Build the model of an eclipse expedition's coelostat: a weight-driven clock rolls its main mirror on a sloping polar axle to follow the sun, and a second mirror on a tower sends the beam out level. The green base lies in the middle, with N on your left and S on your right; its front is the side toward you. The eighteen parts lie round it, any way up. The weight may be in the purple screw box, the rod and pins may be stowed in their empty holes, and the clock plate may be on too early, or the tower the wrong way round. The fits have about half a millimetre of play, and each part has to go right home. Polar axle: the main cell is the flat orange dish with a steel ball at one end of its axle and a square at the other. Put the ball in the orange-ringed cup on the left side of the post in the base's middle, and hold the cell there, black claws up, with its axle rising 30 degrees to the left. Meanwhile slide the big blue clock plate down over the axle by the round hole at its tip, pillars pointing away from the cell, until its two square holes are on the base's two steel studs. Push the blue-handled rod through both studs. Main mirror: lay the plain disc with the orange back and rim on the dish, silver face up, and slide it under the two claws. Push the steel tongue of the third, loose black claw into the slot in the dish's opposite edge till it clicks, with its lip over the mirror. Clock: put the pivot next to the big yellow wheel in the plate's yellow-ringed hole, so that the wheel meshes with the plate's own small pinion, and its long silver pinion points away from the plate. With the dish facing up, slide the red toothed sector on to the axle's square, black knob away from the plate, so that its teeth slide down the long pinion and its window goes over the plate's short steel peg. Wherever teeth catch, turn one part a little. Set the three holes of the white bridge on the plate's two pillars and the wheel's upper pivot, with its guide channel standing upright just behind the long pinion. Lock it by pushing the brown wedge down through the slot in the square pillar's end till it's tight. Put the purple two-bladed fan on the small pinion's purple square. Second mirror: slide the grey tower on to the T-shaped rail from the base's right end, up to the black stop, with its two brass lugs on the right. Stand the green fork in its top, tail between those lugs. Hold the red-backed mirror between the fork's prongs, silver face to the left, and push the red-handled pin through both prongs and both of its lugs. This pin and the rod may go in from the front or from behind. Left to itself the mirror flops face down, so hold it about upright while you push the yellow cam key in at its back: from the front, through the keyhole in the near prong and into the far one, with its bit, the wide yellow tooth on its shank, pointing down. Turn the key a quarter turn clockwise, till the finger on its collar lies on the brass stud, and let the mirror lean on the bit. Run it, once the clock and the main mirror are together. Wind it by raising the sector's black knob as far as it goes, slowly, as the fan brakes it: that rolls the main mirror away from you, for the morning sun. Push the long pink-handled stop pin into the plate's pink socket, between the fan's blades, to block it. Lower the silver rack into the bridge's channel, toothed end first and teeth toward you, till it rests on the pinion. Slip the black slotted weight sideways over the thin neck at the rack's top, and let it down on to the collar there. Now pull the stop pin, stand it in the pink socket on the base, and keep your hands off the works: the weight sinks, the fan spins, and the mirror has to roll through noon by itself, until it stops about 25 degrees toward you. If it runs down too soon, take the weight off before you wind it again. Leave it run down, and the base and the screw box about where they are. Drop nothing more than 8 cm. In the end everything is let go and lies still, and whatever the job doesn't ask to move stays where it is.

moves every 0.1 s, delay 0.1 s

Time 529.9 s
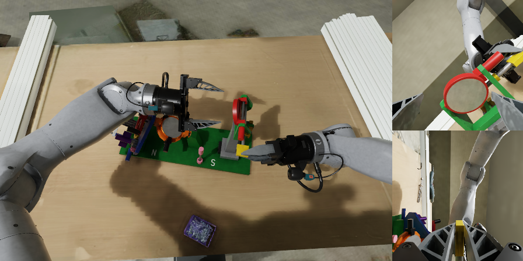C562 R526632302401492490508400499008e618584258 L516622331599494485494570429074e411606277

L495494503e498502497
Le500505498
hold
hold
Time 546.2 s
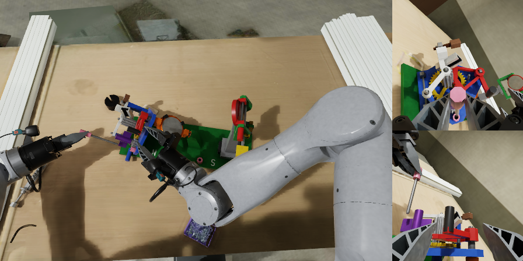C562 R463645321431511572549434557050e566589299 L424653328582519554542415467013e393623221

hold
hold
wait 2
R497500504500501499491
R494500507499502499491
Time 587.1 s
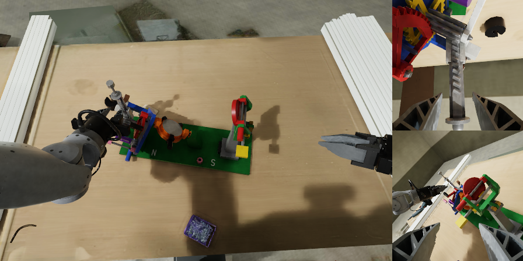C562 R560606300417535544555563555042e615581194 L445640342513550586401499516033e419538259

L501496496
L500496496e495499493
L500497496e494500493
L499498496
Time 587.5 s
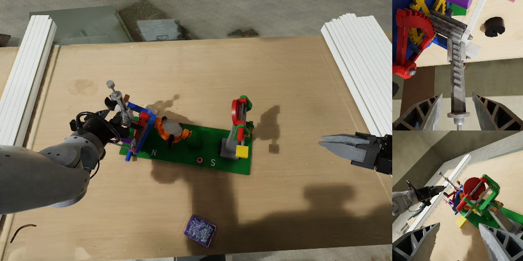C562 R560606300417535544555563555042e615581194 L445639341513549586401498516033e419537257

L500498497
L500497497
L500497496
L500498496
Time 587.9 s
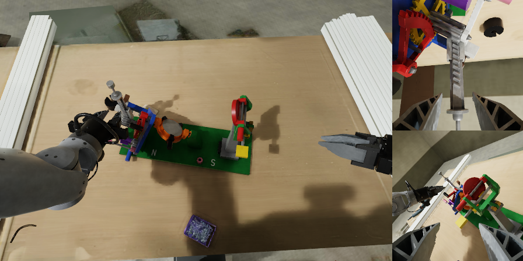C562 R560606300417535544555563555042e615581194 L444638339513549586401499516033e418536255

L501498496
L501498497
L501497497
L500497496
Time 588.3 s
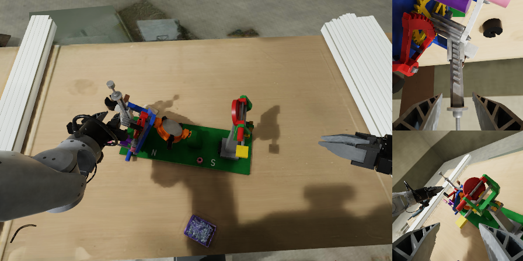C562 R560606300417535544555563555042e615581194 L444638338513549586401499516033e418536254

L500497496
L501498498
Le496502497
Le495502497
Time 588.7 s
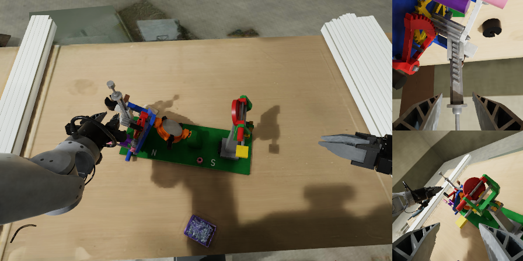C562 R560606300417535544555563555042e615581194 L444637337513549586401498516033e418535253

hold
hold
hold
hold
hold
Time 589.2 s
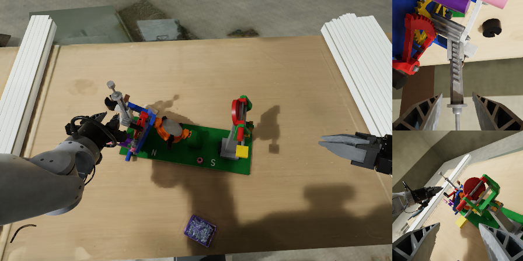C562 R560606300417535544555563555042e615581194 L444637337513549586401499516033e417536252

hold
hold
hold
hold
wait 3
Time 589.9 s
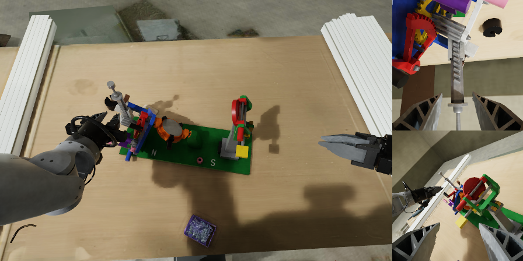C562 R560606300417535544555563555042e615581194 L444637337513549586401499516033e417536252

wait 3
L498502500e501500501
L492506501498502501500e503499502
L482510503495503502500e506497503
L471513504493502503500e510495504
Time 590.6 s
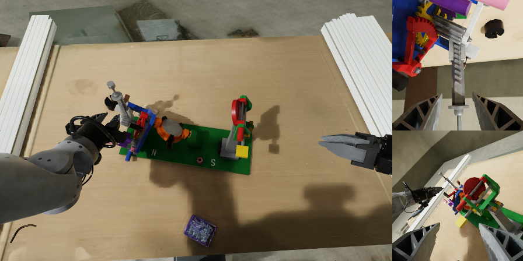C562 R560606300417535544555563555042e615581194 L443638337516551584402499519033e418535252

L464512504493503504500e512495506
L458511502492503504500e514495507
L453507500491502504500e515494507
L453501498492503503500e516494506
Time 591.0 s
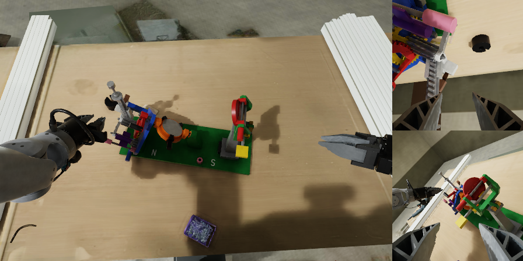C562 R560606300417535544555563555042e615581194 L431643338519561577403499525033e422533254

L455495497493502502500e515495506
L458491496493501502500e514496505
L465488496495501502500e513496504
L473489497497501502500e510498504
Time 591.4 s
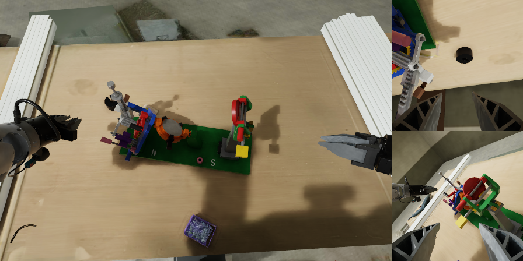C562 R560606300417535544555563555042e615581194 L416641336522569569404501529033e427531256

L483493498e506499503
L491497500e503500502
L496500500
L497500500
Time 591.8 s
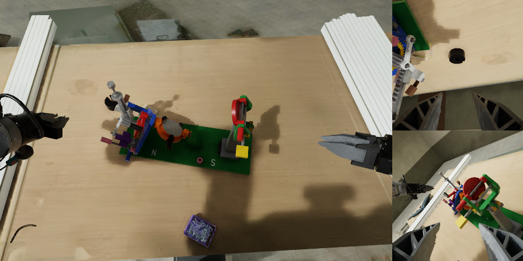C562 R560606300417535544555563555042e615581194 L410638336521570568405500530033e430531257

L498500500
L498500500
L498500500
L498500500
L498500500
hold
L500504505499501500500e499503504
L502514517498502501500e496511515
L508527532498503502500e493522528
L514540544499504502500e490533537
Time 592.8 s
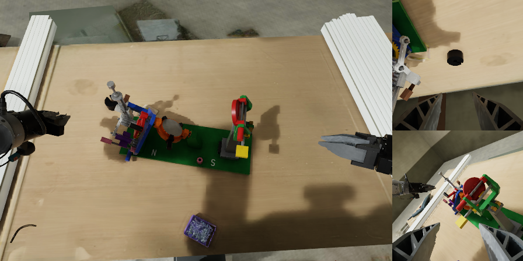C562 R560606300417535544555563555042e615581194 L410642340521572566405499531033e429534261

L519550550499503501500e488543541
L521555549499501499500e487550539
L521555544500499497500e487552533
L516550536501498497500e488550526
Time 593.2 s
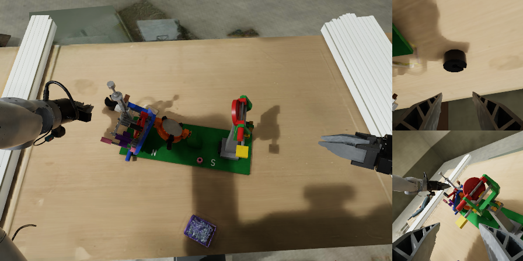C562 R560606300417535544555563555042e615581194 L417660360521572566406497533033e425550275

L511540526501497497500e491541518
L505525515500497498500e495526510
L502511506e497511503
L501502502
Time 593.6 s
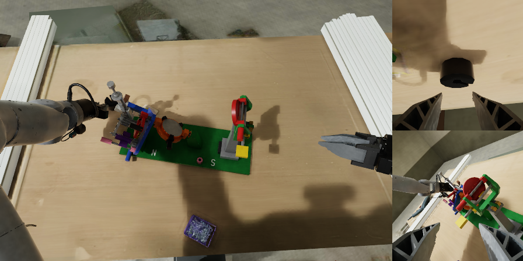C562 R560606300417535544555563555042e615581194 L420674369521571567405500530033e422564282

hold
hold
hold
L501503503501500500515
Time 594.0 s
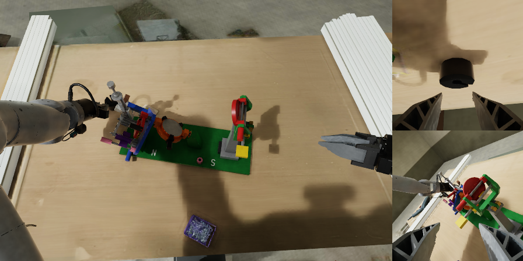C562 R560606300417535544555563555042e615581194 L420674369521571567405500530033e422564282

L502507507501500500515
L503509508500500500523
L503509508500500500516
L504509509500500499523
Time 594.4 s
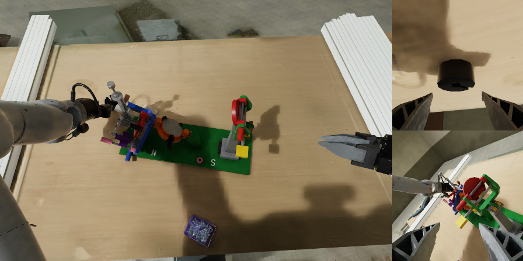C562 R560606300417535544555563555042e615581194 L421677371520571567404500529057e422567284

L504510508500500499516
L504509508500500500509
L504509508
L504509509
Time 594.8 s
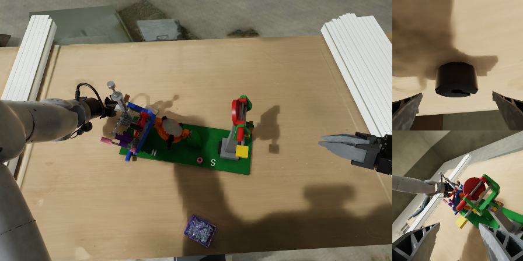C562 R560606300417535544555563555042e615581194 L422680375521571567404500529076e423572286

L504509509
L504510509
L504510509
L504510508
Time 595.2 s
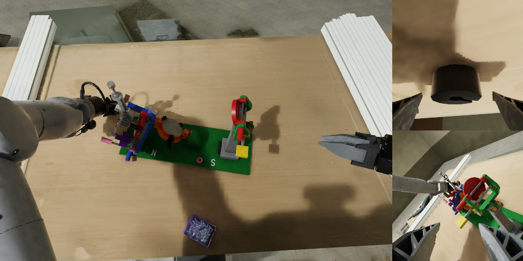C562 R560606300417535544555563555042e615581194 L423684378520571568404500529077e424576287

L504509509
L503506506
L502502502500500500460
L501500500500500500460
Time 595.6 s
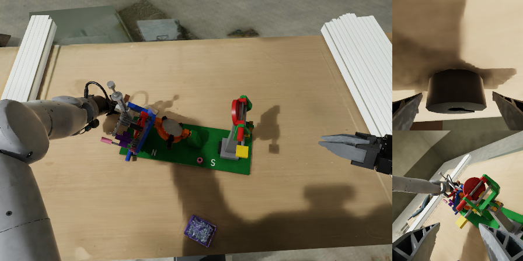C562 R560606300417535544555563555042e615581194 L424686381520571567404500529070e425580289

L501500500500500500460
L501500500500500500460
L501500500500500500460
L501500501500500500460
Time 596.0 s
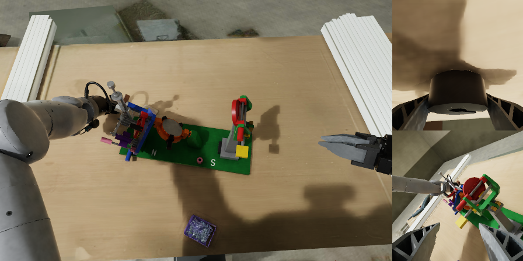C562 R560606300417535544555563555042e615581194 L424687381520571567404500529054e425580289

L501488501
L501477501
L500467503
L499465505
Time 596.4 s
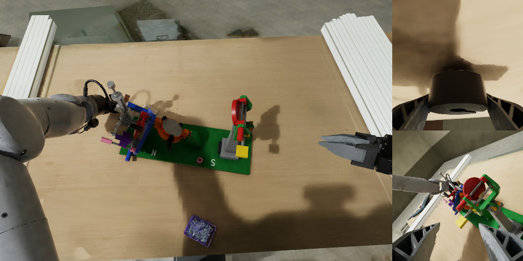C562 R560606300417535544555563555042e615581194 L424683380521572566404500529054e425577288

L499478504
L499489504
L499496502
L499496502
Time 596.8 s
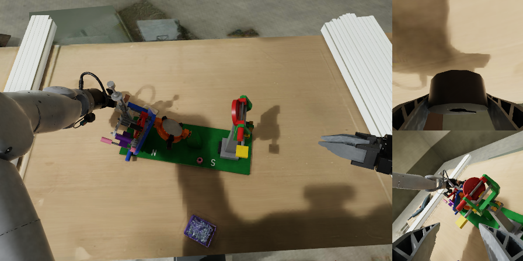C562 R560606300417535544555563555042e615581194 L424676380520572567404500529055e425571287

L500496502
L500496502
L499496503
L499495503
L499495503
L499496503
L499496503
L499496503
L499496503
L499496503
L499496503
L499497502
L500498501
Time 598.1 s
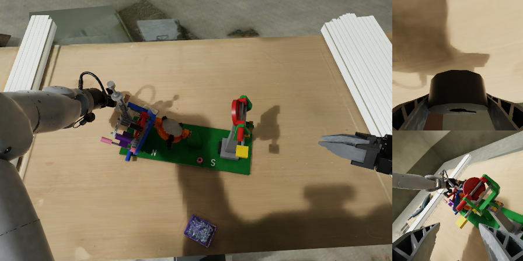C562 R560606300417535544555563555042e615581194 L424676380520571567404500529055e425571286

hold
hold
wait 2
L500498499e499498499
L499491497501503501490e499492497
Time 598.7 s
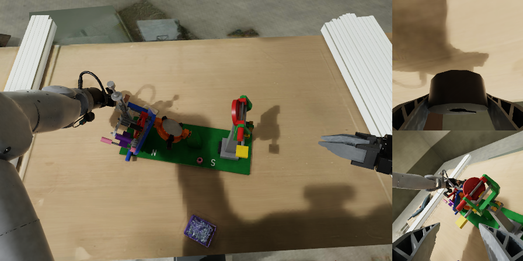C562 R560606300417535544555563555042e615581194 L424675381520571567404500529055e425570286

L497481493501506503490e498483494
L495472488501508504490e497474489
L494464482502511505490e497467484
L492459474501512505490e497462479
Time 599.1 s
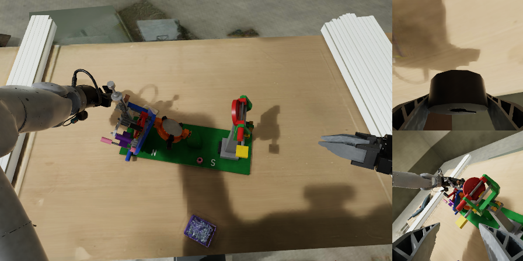C562 R560606300417535544555563555042e615581194 L423667377524571566408495539055e424563283

L491456465500513506490e496458473
L491455458500514505490e496457467
L493456449499514504490e496458461
L495460441498513503490e496460455
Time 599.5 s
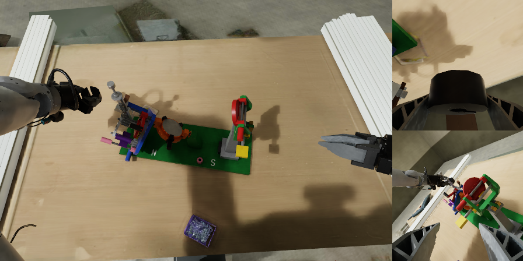C562 R560606300417535544555563555042e615581194 L421651361532574559419489558054e423547272

L500463435498513501490e496463451
L506467431498513499490e496468448
L511472428498513498490e496473445
L517477428498513496490e497479445
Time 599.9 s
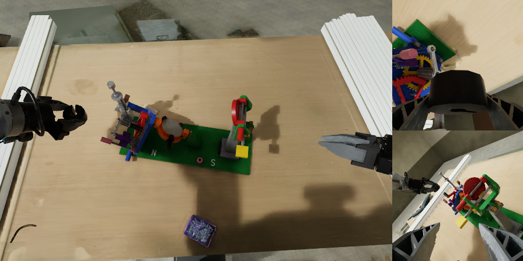C562 R560606300417535544555563555042e615581194 L422638333542577548433490574055e421534253

L522481431498513495490e497485447
L525485437499513494490e497491450
L526488443500512494490e497495455
L525491451500510494490e498498461
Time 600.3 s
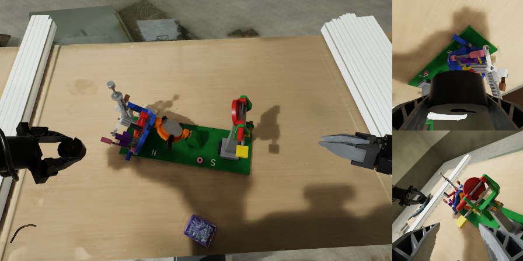C562 R560606300417535544555563555042e615581194 L431631305556575536449496586055e420528233

L523493461500508495490e499500468
L518496471500506496490e499501477
L511498483500504498490e499501486
L504499493e499501495
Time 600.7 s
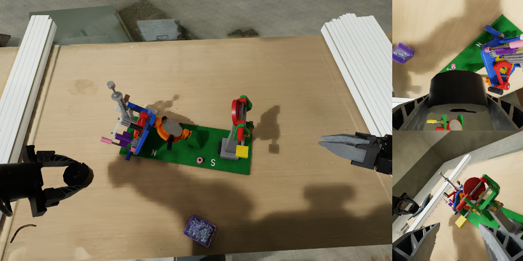C562 R560606300417535544555563555042e615581194 L439629291564571529459499591055e419527221

hold
hold
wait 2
L498501505e499500505
L494502519499500502490e497501517
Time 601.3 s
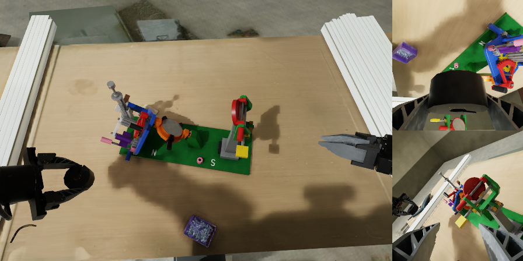C562 R560606300417535544555563555042e615581194 L439629290564571529460499592055e419528221

L490502538498501505490e496502532
L493502555498501506490e495505545
L501502568499502504490e495510553
L513502573501502501490e494516555
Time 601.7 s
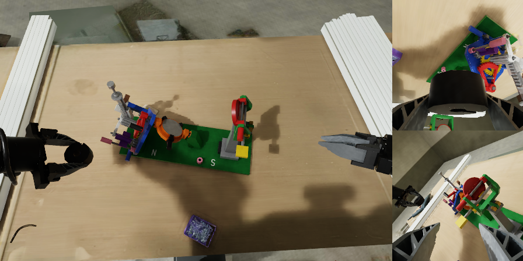C562 R560606300417535544555563555042e615581194 L436629307560575527460499592055e418529233

L522502572501501498490e494520552
L527500564501500495490e495522545
L525499551502500494490e496520535
L517500531501500496490e497514521
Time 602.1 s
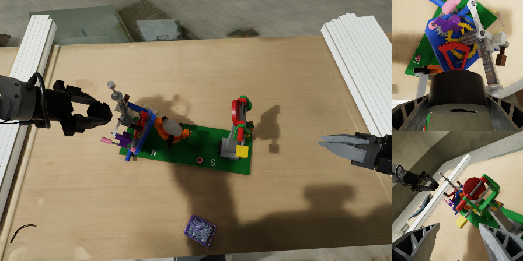C562 R560606300417535544555563555042e615581194 L444629334563573528460499592055e416536251

L507501512e498507509
L502500503
hold
L501499502
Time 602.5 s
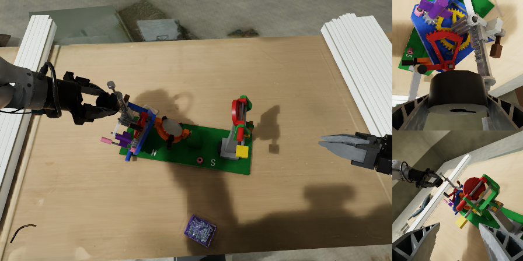C562 R560606300417535544555563555042e615581194 L447629339564571528460499592055e415539256

L501499502
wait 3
L501499502e499501501
L501498505e500502503
L501498506500501499490e500503505
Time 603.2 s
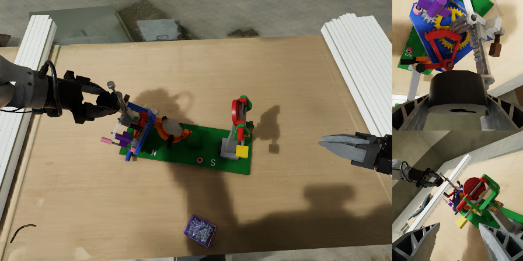C562 R560606300417535544555563555042e615581194 L448629340564571528460500592055e415539256

L501499503e500502503
hold
hold
hold
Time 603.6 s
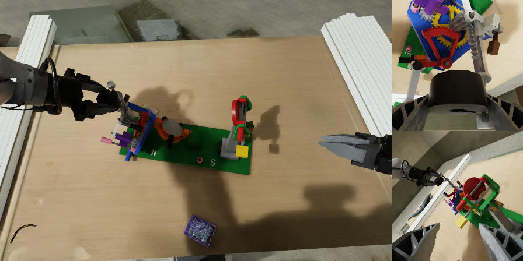C562 R560606300417535544555563555042e615581194 L448628341565571528461500592055e415540257

hold
L500500502
L500500503
L500500504
L501500503
L501500503
L500500503
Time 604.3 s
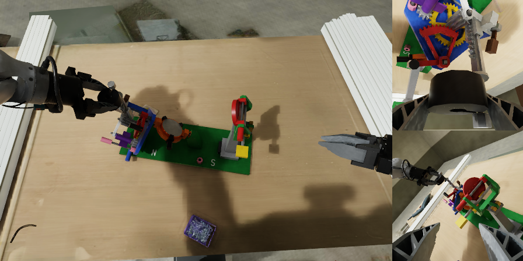C562 R560606300417535544555563555042e615581194 L448628342565570528461500592055e415540258

L500500503
L500501502
L500501503
L500500504
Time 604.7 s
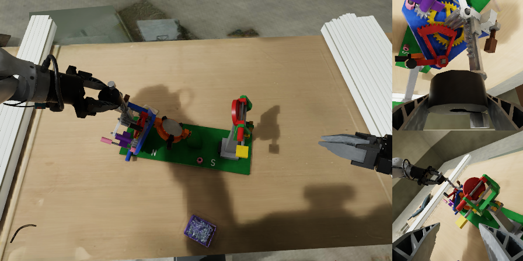C562 R560606300417535544555563555042e615581194 L448628343565570528461500592055e416541259

L500500504
L501500503
L500500504
L500500504
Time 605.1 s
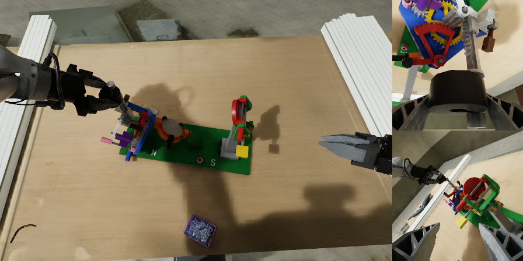C562 R560606300417535544555563555042e615581194 L448628344565570528461500592055e416541260

L500500504
L501501504
L501500504
L500500503
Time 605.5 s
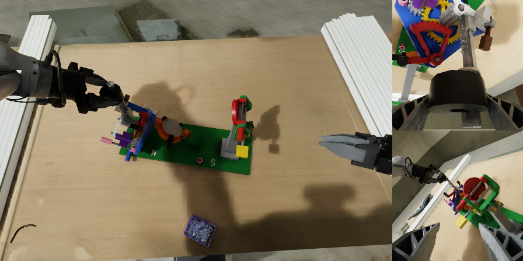C562 R560606300417535544555563555042e615581194 L449628346565570528461500592055e416542261

L500500504
L500501504
L501501503
L500500503
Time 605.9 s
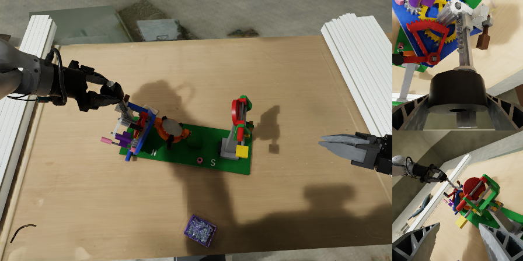C562 R560606300417535544555563555042e615581194 L449628347565570528461500592055e416542262

L500500504
L500500504
L501500504
L501500504
